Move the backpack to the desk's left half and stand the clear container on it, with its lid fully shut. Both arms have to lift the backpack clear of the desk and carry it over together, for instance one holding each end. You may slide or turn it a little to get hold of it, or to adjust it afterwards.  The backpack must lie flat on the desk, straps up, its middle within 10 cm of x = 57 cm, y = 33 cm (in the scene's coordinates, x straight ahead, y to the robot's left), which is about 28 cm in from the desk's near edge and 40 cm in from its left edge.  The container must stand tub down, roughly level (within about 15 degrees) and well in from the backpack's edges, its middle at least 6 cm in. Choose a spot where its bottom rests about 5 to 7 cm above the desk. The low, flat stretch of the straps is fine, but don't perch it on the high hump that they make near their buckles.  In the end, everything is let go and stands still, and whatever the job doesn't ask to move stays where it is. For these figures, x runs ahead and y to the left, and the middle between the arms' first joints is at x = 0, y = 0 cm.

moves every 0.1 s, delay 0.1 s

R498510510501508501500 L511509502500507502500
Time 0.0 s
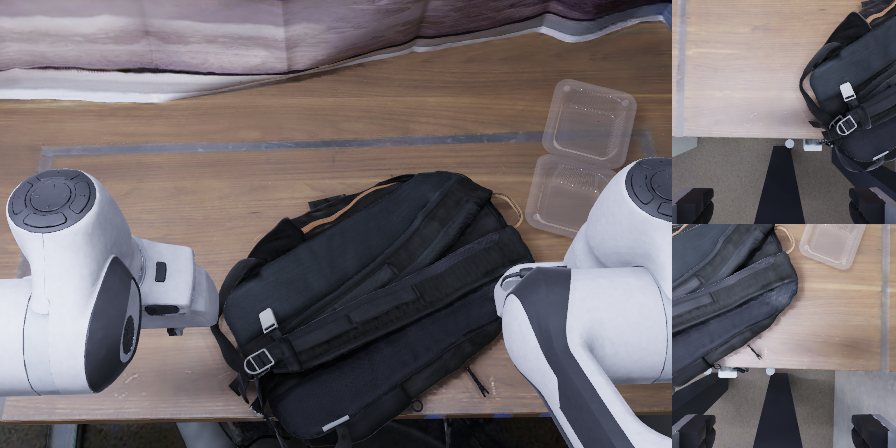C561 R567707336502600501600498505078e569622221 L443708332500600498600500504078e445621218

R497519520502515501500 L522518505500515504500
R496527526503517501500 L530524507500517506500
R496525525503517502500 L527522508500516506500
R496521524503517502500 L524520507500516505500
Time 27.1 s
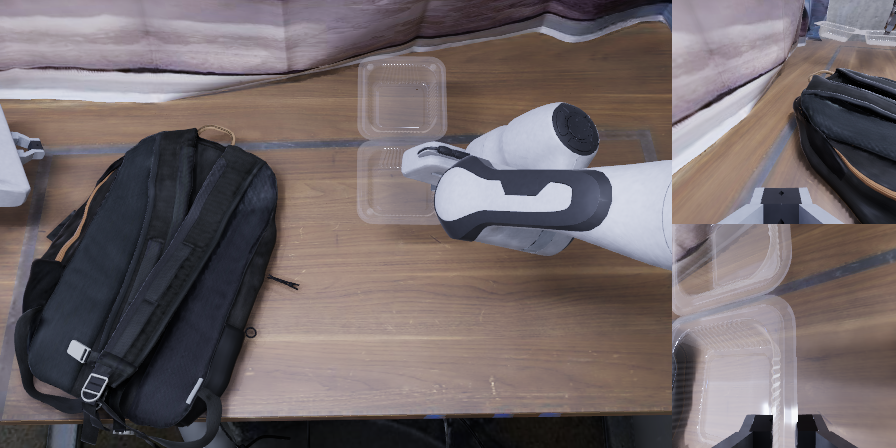C561 R537754404458588522590543499012e593641309 L383761427574557536544500410000e384686304

R476496501
R482498501499497500500
R476498501499496499500
R462496501500495500500
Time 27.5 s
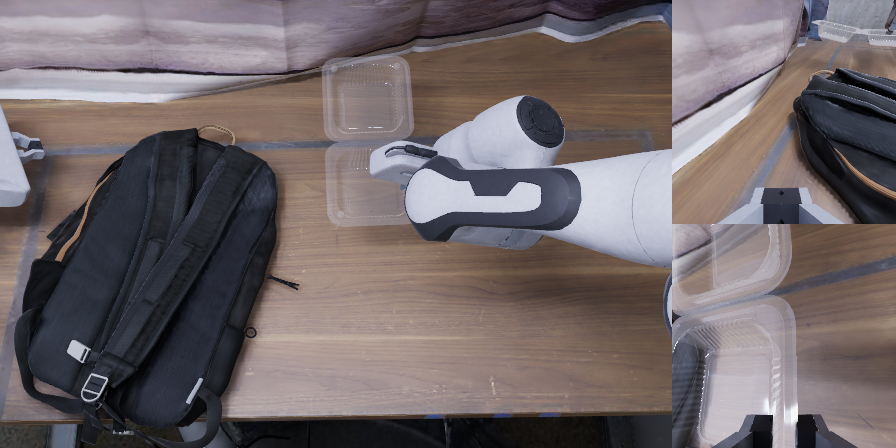C561 R525752404457588520590543504012e588641311 L383761427574557536544500410000e384686304

R475497501
R482500501500498500500
R477500501500496500500
R461498501500495500500
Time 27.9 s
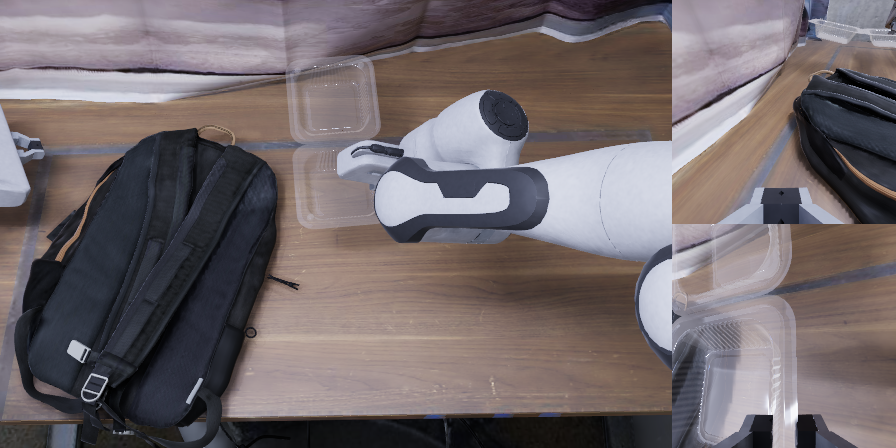C561 R514751403456588517590543509012e582642313 L383761427574557536544500410000e384686304

R474498501
R480500502500497499500
R476500501500495499500
R463499501500494500500
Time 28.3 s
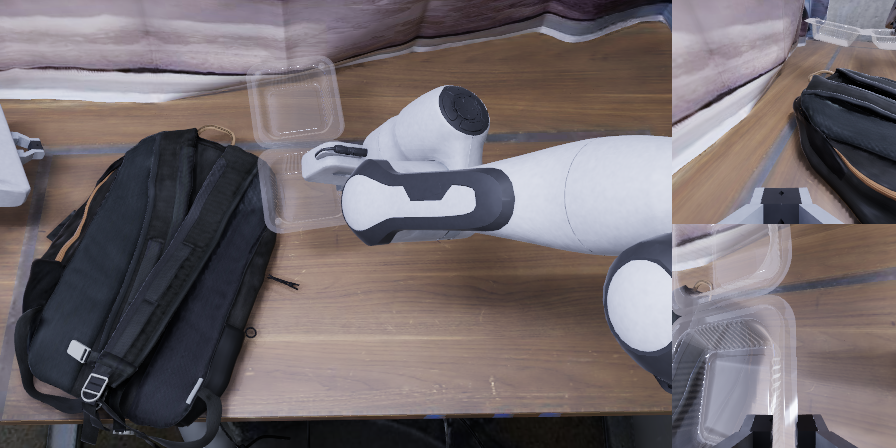C561 R501750403455588515589543515012e577643315 L383761427574557536544500410000e384686304

R475500501
R480501502499498500500
R476502502499496499500
R461500501500494500500
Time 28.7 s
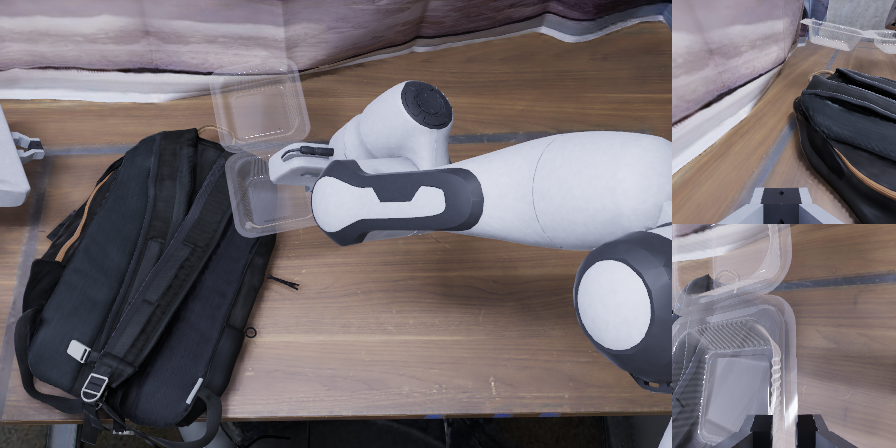C561 R490750402454588512588543520012e571645318 L383761427574557536544500410000e384686304

R474501502500497500500
R481502502500497500500
R477502503500496499500
R462501501500495500500
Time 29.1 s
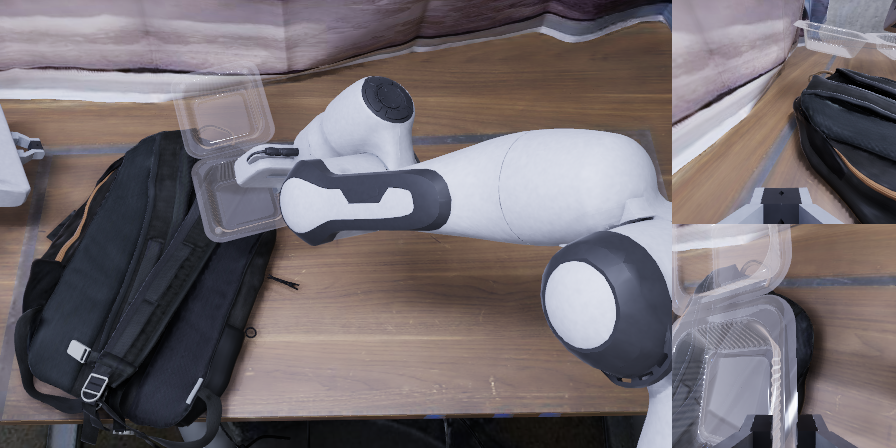C561 R478750402453588509586543526012e566649320 L383761427574557536544500410000e384686304

R473501501
R480502502500497499500
R476502503500496499500
R462501501500495500500
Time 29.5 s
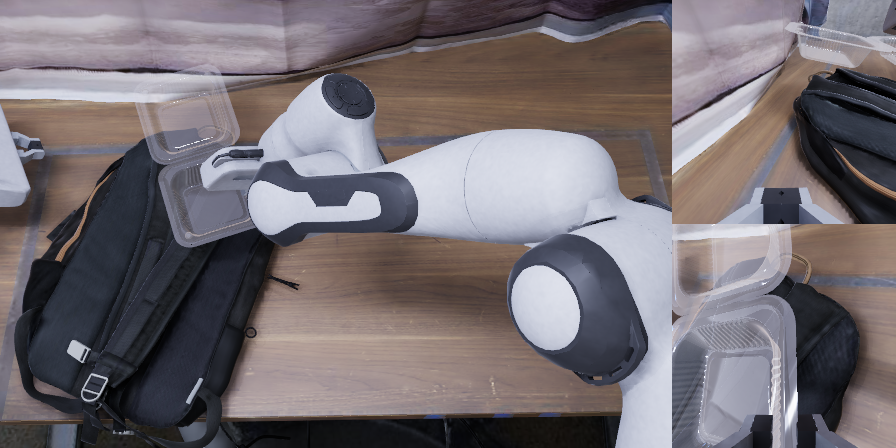C561 R466750401453588506585543531012e559652322 L383761427574557536544500410000e384686304

R474501501500497500500
R480503503500497499500
R476504503500495499500
R464505501500495500500
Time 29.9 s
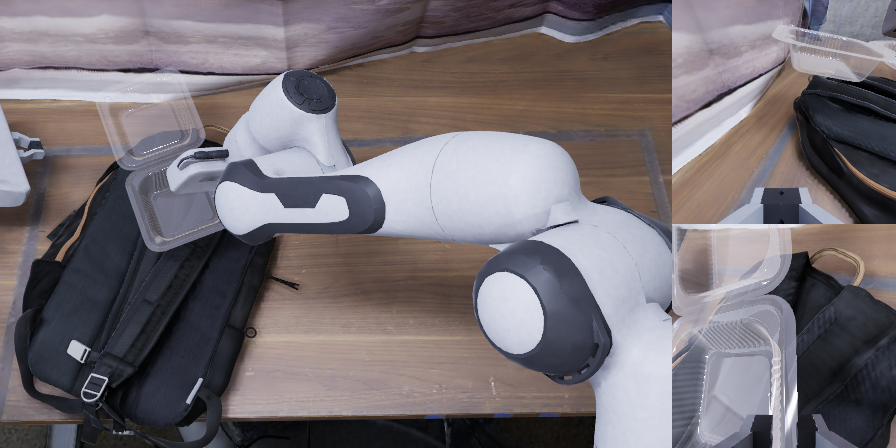C561 R454750401453588503583543536012e552657323 L383761427574557536544500410000e384686304

R475504501500497500500
R490509503
R495514503
R491517501
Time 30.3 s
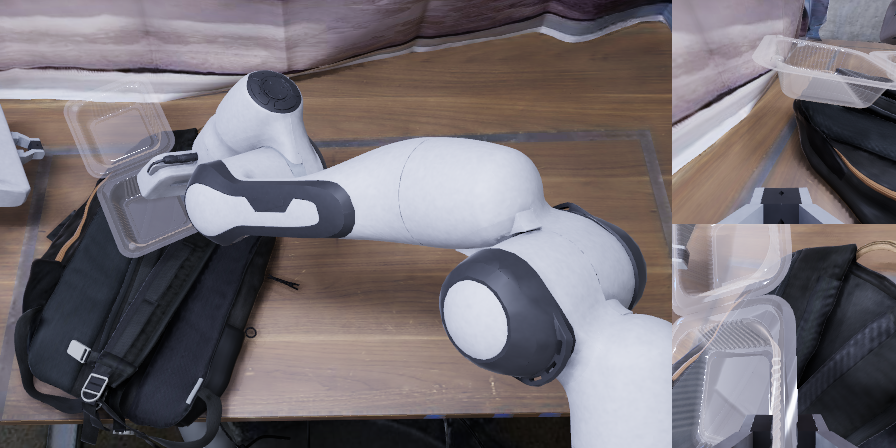C561 R445753401453588501581543539012e546663325 L383761427574557536544500410000e384686304

R490513501
R496506502
R499505502
R499508501
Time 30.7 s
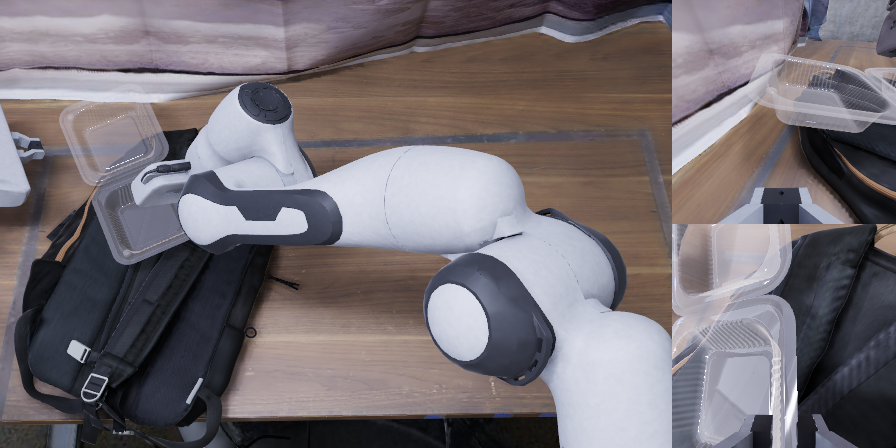C561 R442758401453588501581543539012e544667326 L383761427574557536544500410000e384686304

R498509501
R498508501
R499508501
R500509501
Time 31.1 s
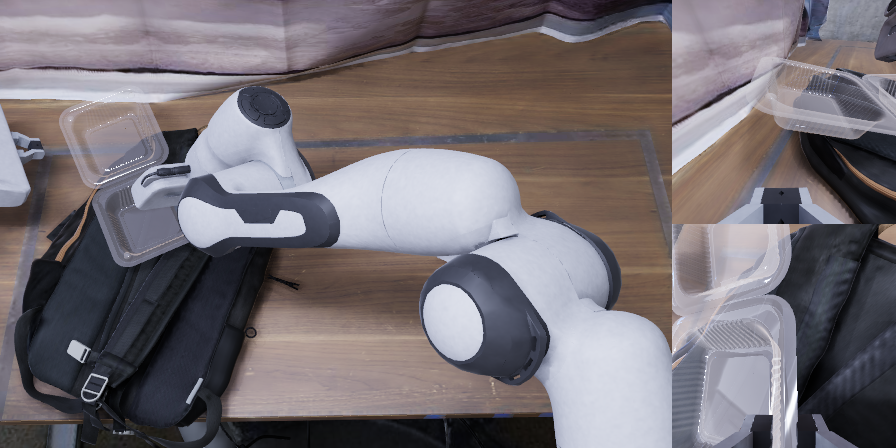C561 R442760401453588501581543539012e543668326 L383761427574557536544500410000e384686304

R500508501
R500506500
R501505500
R501505499
R501505499
R501505499
R501505499
R501505499
R501505499
R501505499
R501505499
R501505499
R501505499
R501504499 L511500501
R501504499 L522500503
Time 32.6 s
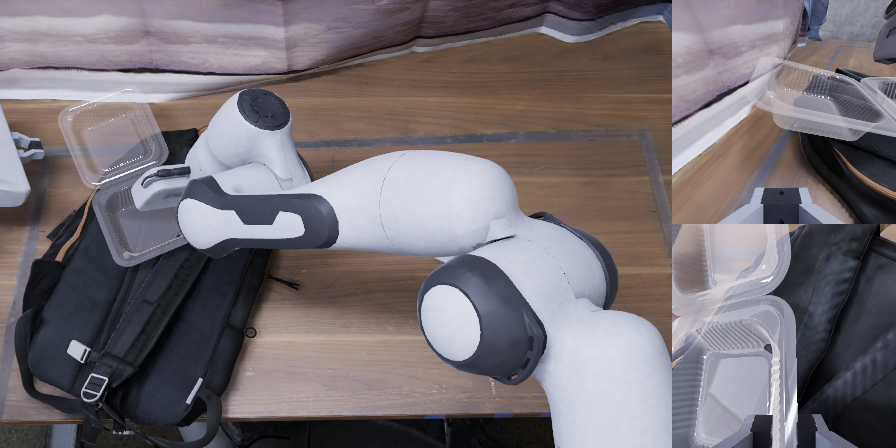C561 R442761401452588501581543539012e543669326 L383761427574557536544500410000e384686304

R501504499 L530500504
R501504499 L528499503
R501504499 L518486498
R501504499 L512474495e491483486
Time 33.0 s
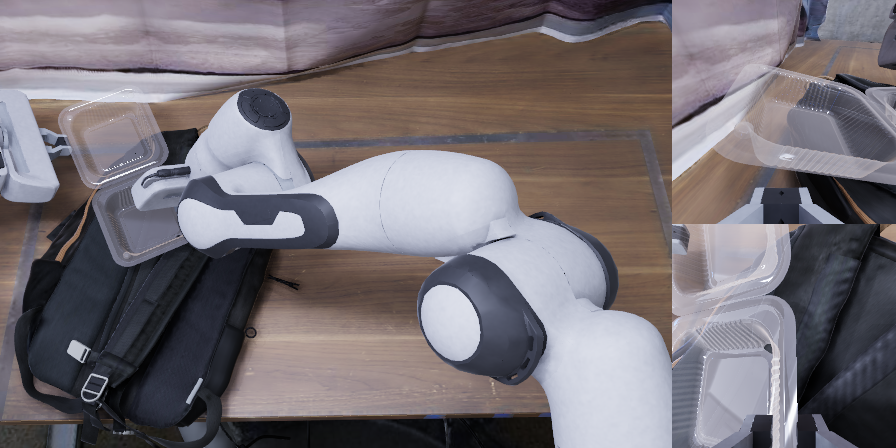C561 R442761401452588501581543539012e543669326 L394761429574557536544500410000e385682304

R501503499 L507465488e488477479
R501503499 L506467484
R501503499 L505482488
R501503499 L508482487
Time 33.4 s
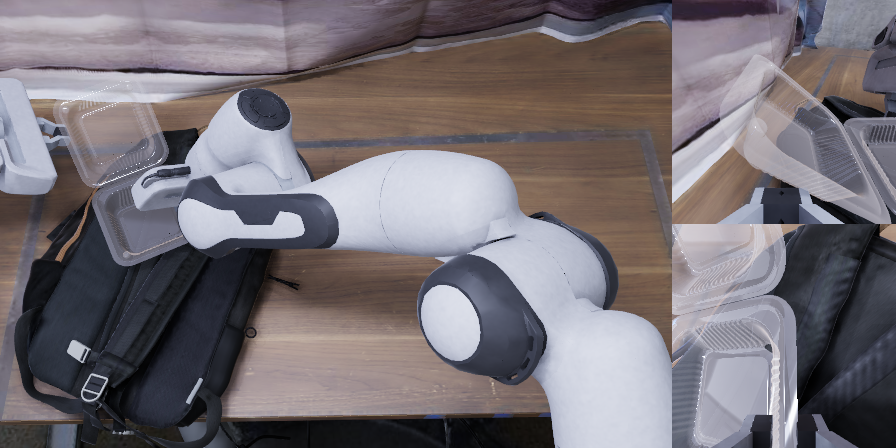C561 R442761401452588501581543539013e543669326 L397748425574557536544500410000e382674298

R501503499 L511480482
R500503499 L508482483
R500502499 L508484479e491484477
R500502500 L512488476e490486475
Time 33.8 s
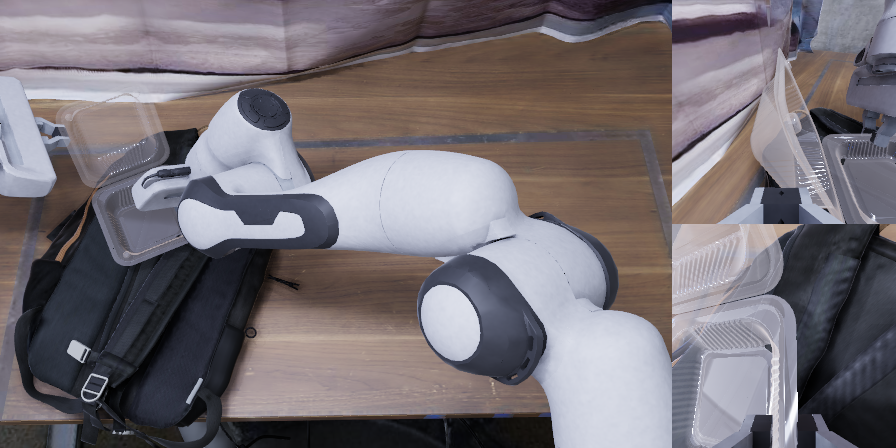C561 R442761401453588502581543539013e543669326 L400741419574557536544500410000e381666292

R500502500 L511491479
R500502499 L510493476
L514494475
L512496478
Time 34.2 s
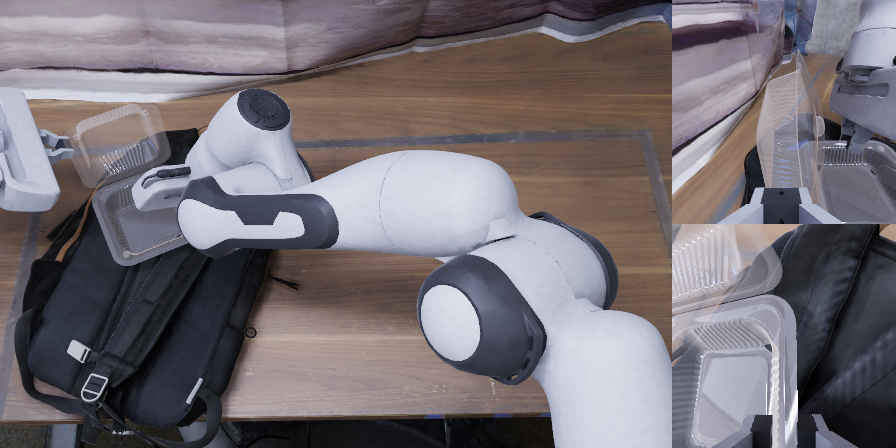C561 R442761401453588502581543539013e543669326 L404738411574557536544499410000e379661284

L510500475
R500501499 L512503473e491497477
R500501499 L512504477e491500480
R500501500500500500506 L501498494
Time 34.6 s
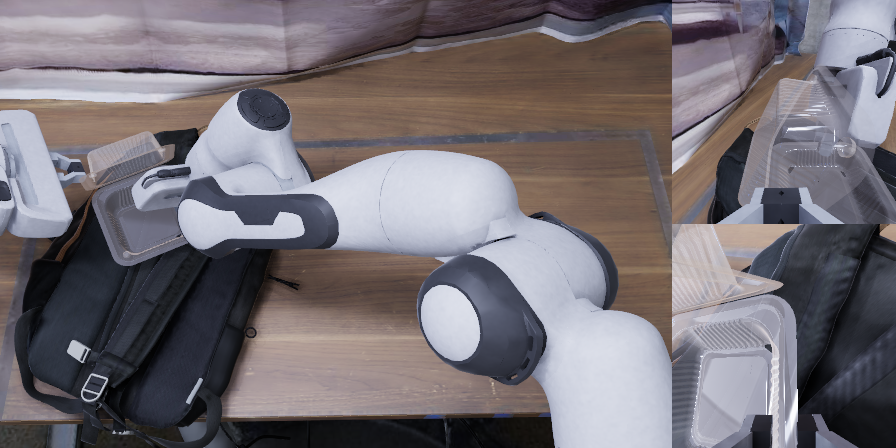C561 R442761401453588502581543539013e543669326 L410738401574557536544499410000e378657277

R500501499500500500506 L495493509
R500501500500500500516 L497492511
R500497502500500500513 L496495508
R506487500500500500507 L496493510
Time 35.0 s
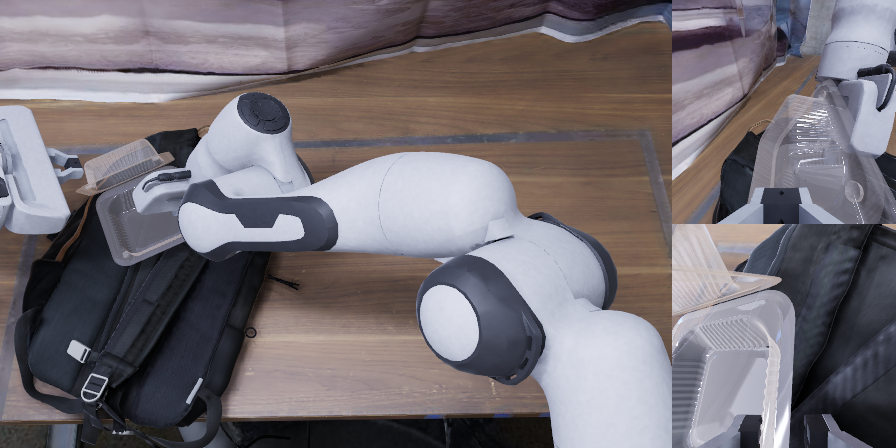C561 R442763400453588501581543539027e543669326 L408736403574557537544500410000e377658277

R511479497 L498488515e500506508
R519475491 L508490516e502506510
R520479488 L512496512
R516487490 L511500506
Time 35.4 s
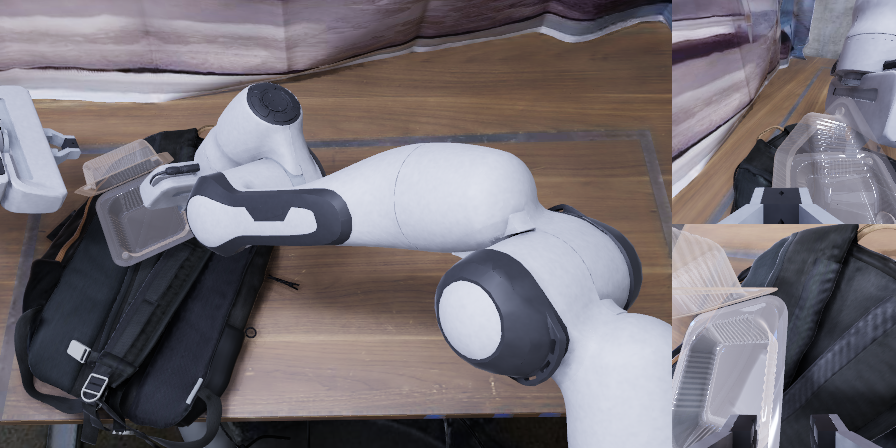C561 R447756398454589501582542540031e547663325 L409732408574557536544500410000e378659279

R512490492 L507500505
R510492493 L506500503
R510492493 L506500503
R509492495 L506500503
